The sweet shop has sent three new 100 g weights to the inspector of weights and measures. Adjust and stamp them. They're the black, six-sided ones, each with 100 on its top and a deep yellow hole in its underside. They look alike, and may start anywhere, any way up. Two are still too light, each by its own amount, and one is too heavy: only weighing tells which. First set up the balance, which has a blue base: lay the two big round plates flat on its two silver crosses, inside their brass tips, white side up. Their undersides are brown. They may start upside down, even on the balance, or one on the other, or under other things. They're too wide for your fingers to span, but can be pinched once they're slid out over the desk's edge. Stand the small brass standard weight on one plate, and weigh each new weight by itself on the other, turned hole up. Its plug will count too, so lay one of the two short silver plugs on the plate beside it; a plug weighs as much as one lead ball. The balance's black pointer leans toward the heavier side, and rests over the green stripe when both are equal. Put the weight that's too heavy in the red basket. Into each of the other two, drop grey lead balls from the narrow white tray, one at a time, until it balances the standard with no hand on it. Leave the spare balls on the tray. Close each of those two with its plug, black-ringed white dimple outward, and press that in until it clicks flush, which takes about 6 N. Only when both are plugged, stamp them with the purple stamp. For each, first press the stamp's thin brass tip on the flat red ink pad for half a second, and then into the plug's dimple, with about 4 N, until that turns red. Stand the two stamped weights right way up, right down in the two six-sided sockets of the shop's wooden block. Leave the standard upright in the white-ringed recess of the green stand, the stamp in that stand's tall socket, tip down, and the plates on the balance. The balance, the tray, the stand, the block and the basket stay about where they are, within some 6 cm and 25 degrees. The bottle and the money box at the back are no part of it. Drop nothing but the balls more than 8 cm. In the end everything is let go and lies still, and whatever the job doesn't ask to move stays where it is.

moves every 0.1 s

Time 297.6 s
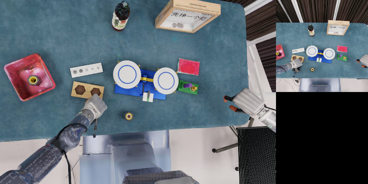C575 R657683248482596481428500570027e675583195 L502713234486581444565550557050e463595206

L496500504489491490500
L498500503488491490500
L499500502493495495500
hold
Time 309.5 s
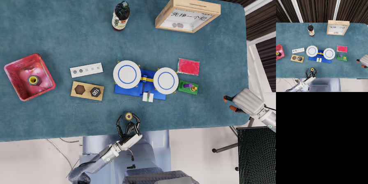C575 R657683248482596481428500570027e675583195 L542702234489540591599500512047e482653145

L506505493501502500500
L505505493e496500507
L504504494500502500500e494499508
L503506494499502500500
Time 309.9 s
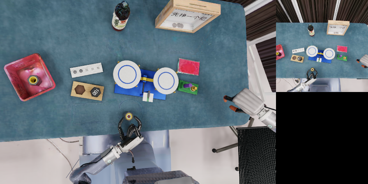C575 R657683248482596481428500570027e675583195 L544704231492539592600500509047e481653146

L503505495500502500500
L503504495
L502502497
Le497500504
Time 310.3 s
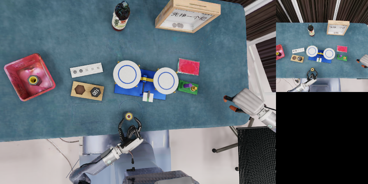C575 R657683248482596481428500570027e675583195 L545705230493538592600500508047e482654147

Le497499504
hold
hold
hold
L499508504
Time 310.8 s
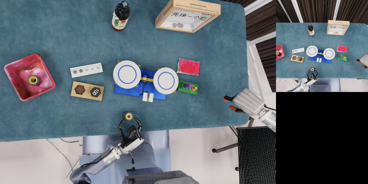C575 R657683248482596481428500570028e675583195 L545706230493539592600500507047e481654148

L499514507500499501500
L501512508
L502505505
L501501503501500499489
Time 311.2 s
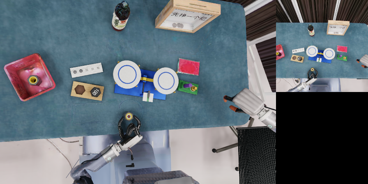C575 R657683248482596481428500570028e675583195 L545710232492539592600501508047e484656152

L500499502501500499489
L500499502500499499460e497499506
L500498502500499500461e496499505
L501500500500500500465
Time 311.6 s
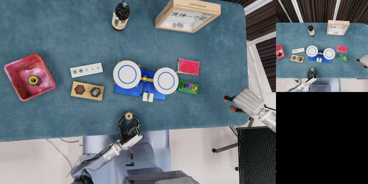C575 R657683248482596481428500570028e675583195 L545710232492539592600501508040e483656153

L500499500501500499465
L500499501500500500465
L500489501
L500480499
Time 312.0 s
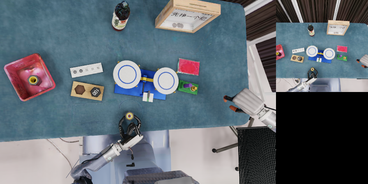C575 R657683248482596481428500570028e675583195 L545707232492538592600501508040e482655152

L499487499
L499498499
hold
hold
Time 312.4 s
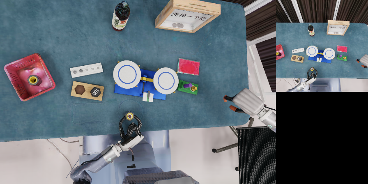C575 R657683248482596481428500570028e675583195 L544705232492538592600501509040e480653150

hold
hold
hold
hold
hold
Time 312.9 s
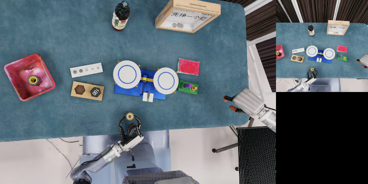C575 R657683248482596481428500570028e675583195 L545705232492539592600501509040e479653150

L496500500498499497490
L492500500495498494490
L487499501491497491490
L483498502489496488490
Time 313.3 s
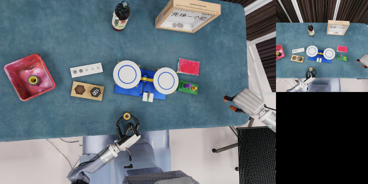C575 R657683248482596481428500570028e675583195 L541705232494548587599491512040e478652150

L481497502489496487490
L481498501488496487490
L481499501488496488490
L481499502488496487490
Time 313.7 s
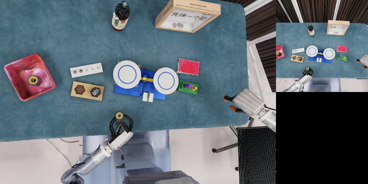C575 R657683248482596481428500570028e675583195 L533705233500564577594474521040e475650150

L481499502488496487490
L481500502489495488490
L481500501488495487490
L480500501488496487490e490493505
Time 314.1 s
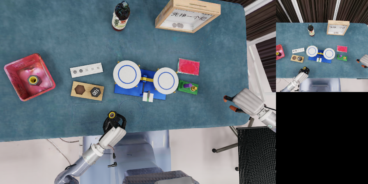C575 R657683248482596481428500570028e675583195 L525705233510576564586461533040e472648150

L479501502488496488490e490493505
L481502502488496488490
L481502502488496488490
L480502502488495487490
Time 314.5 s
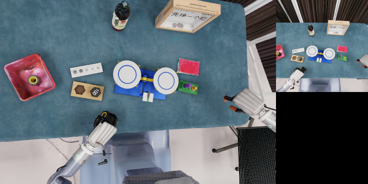C575 R657683248482596481428500570028e675583195 L517706233523583550575452546040e468646151

L480502502489495488490
L480502502489496488490
L480502502488496487490
L480503502488496488490
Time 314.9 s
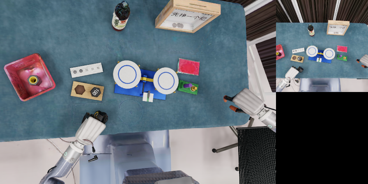C575 R657683248482596481428500570028e675583195 L509707233537585537561447559040e466644153

L481504502488496488490
L481504502488496488490
L481504502489496489490
L483504502491496490490
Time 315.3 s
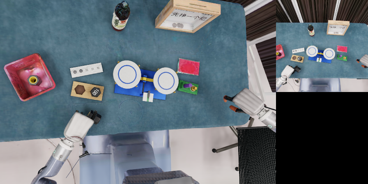C575 R657683248482596481428500570028e675583195 L502709234551582525548448571040e465643155

L490503501494498494490
L496505501497499497490
L497508500498499498490
L498508500498499498490
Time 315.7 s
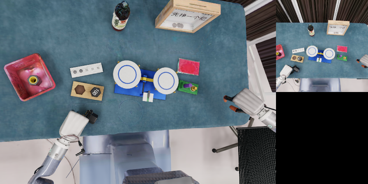C575 R657683248482596481428500570028e675583195 L499711234555581522543450575040e466644157

L499505501
L500505501
L501506500
L501505500
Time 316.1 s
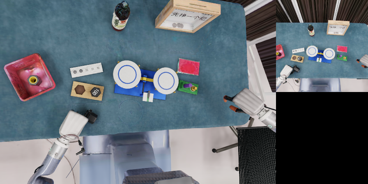C575 R657683248482596481428500570028e675583195 L499714234555581522543450575040e468646159

L501502501500500499514
L501500501500500499505
hold
hold
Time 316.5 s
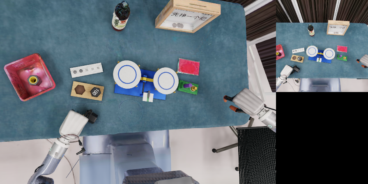C575 R657683248482596481428500570028e675583195 L499714234556580522543450575040e469647160

hold
hold
L500500500500500500513
L499500499500500500513
L499500499500500500508
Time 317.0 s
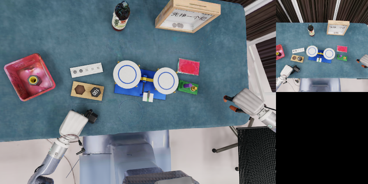C575 R657683248482596481428500570028e675583195 L499714234556580522543450575046e469647159

hold
hold
hold
L502499499503496505506
L504499498507492511506
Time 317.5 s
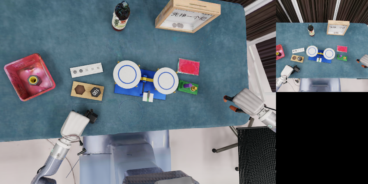C575 R657683248482596481428500570028e675583195 L499714234549583527543449575049e469647156

L505499495507491512505
L505500495506491512500
L506500495506491511500
L506500496507491511500
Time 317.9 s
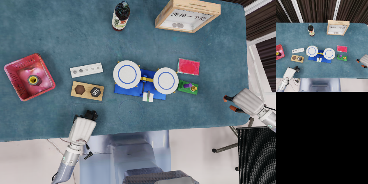C575 R657683248482596481428500570028e675583195 L501714232528587541543450575050e473647145

L506500496507491511500
L507500496507491511500
L507500496507491512500
L507500497507491512500
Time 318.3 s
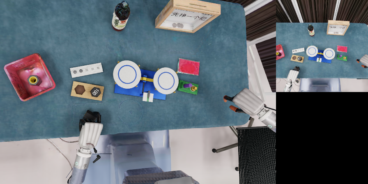C575 R657683248482596481428500570028e675583195 L503714231505585553543451576050e482651139

L504501498504494506500
L502500499
hold
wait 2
L500501500
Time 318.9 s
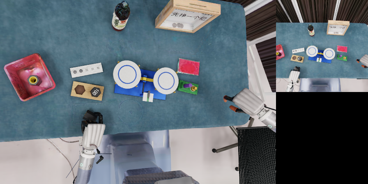C575 R657683248482596481428500570028e675583195 L504714231501584554542450576050e486653138

L500502500
L500503501500500500486
L500502502500500500486
L501501501500500500460
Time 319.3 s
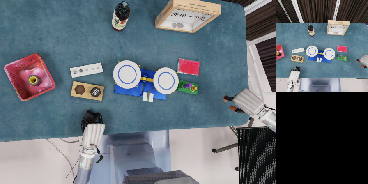C575 R657683248482596481428500570028e675583195 L504715231500584555542450576041e487653139

L500501500500500500461
L500501500500500500465e497500504
L500501500500500500465
L501501500500500499465
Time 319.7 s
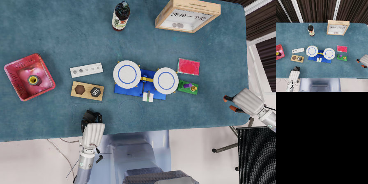C575 R657683248482596481428500570028e675583195 L504715231500584555542450576040e486653140

hold
hold
hold
hold
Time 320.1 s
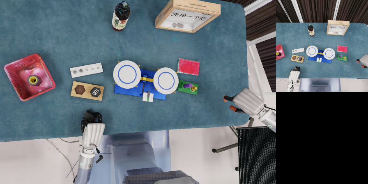C575 R657683248482596481428500570028e675583195 L504715231500584555541450576040e486653140

hold
hold
L499494499
L498487498499499498490
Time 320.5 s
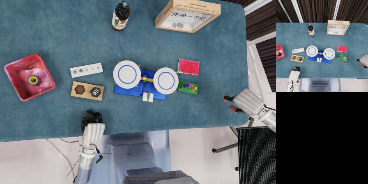C575 R657683248482596481428500570028e675583195 L504713231501584554541450576040e486653139

L495483503500496493490
L492484508500493489490
L492486512499490486490
L491488515499489485490
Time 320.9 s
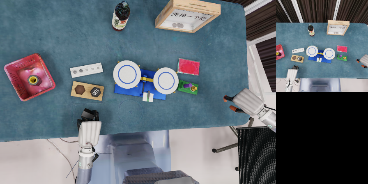C575 R657683248482596481428500570028e675583195 L502708234510584553524446581040e485651135

L492490516499489484490e501501502
L491490517499489483490e501502503
L493491517499490483490
L492490517499489484490
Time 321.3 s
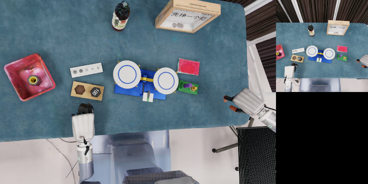C575 R657683248482596481428500570028e675583195 L499706241521581554499445584040e487652135

L492491516499488483490
L492491516500489483490
L492492516500489483490e503504506
L492492517499489484490e502504507
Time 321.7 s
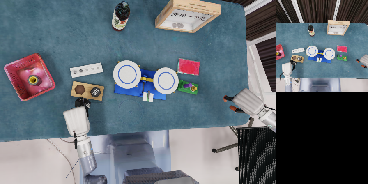C575 R657683248482596481428500570028e675583195 L495703247531576557472450582040e490653136

L495493517499489483490
L495493518500489483490
L494495517499489483490
L495495518499489483490
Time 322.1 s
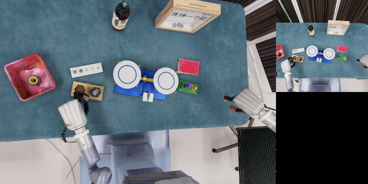C575 R657683248482596481428500570028e675583195 L494702253540569561449461577040e492656140

L495495518500489483490e488504526
L496495517500490484490
L497496511500493490490
L497497509500494492490e494501516
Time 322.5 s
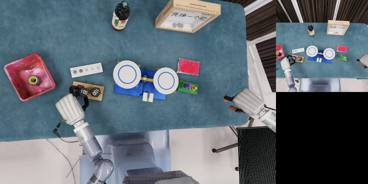C575 R657683248482596481428500570028e675583195 L493702259545561566434473570040e489657148

L497499509500494492490e493501516
L496499509500495493490
L496499507500496495490
L497501505500497496490
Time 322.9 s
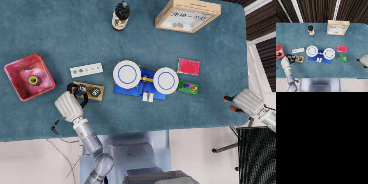C575 R657683248482596481428500570028e675583195 L492703261546557568428479566040e487657153

L499503504501497497490e490498516
L497504503500497497490e487497518
L498501501
L498498501
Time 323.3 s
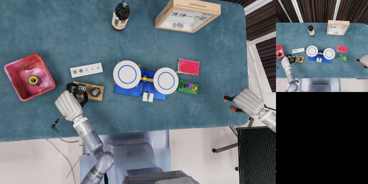C575 R657683248482596481428500570028e675583195 L491704262546556569426482564040e485657157

L499498501
L499498501
L499498500
L498498500
L499498500
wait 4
L499503500
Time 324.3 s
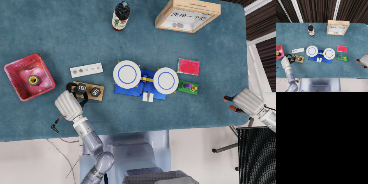C575 R657683248482596481428500570028e675583195 L491704262546555569425482564040e484657158

L499506500
L501508501e494498513
L504507502e492497518
L505505502
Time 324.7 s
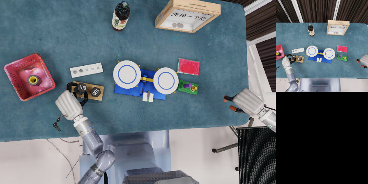C575 R657683248482596481428500570028e675583195 L492706263546555570425482564040e483656161

L506503501499500499490
L503502500501500495490
L499502500503500491490e485492509
L497502499503500491490e482490510
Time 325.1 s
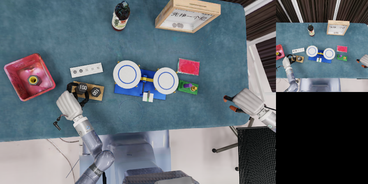C575 R657683248482596481428500570028e675583195 L492707263551548572423487563040e480655163

L497503499502501493490
L497503498502501492490
L497504498502501491490
L497504498503501491490e490493503
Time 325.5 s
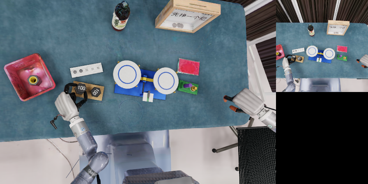C575 R657683248482596481428500570028e675583195 L491707263557537574422494563040e476652163

L497503498503501492490e490493505
L497504499502501493490
L497504499502500493490
L498505498501500496490
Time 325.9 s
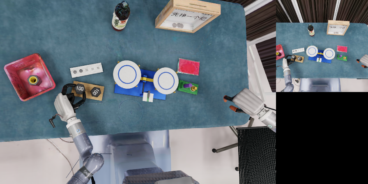C575 R657683248482596481428500570028e675583195 L490708262560527575422500563040e473651163

L499506499
L500504500e497498506
Le497497506
hold
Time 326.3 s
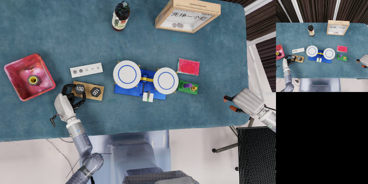C575 R657683248482596481428500570028e675583195 L490709262561526575422500563040e473650164

hold
L499501499500500500514
L499501499500500499505
hold
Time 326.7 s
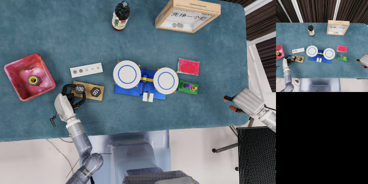C575 R657683248482596481428500570028e675583195 L490709262561526575422501563040e473650164

hold
hold
hold
L500500499500500500513
L500500499500500500513
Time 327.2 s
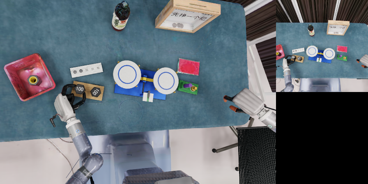C575 R657683248482596481428500570028e675583195 L490709262561526575422501563044e473650164

L500499499500500500508
L500499500
hold
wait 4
L497493497
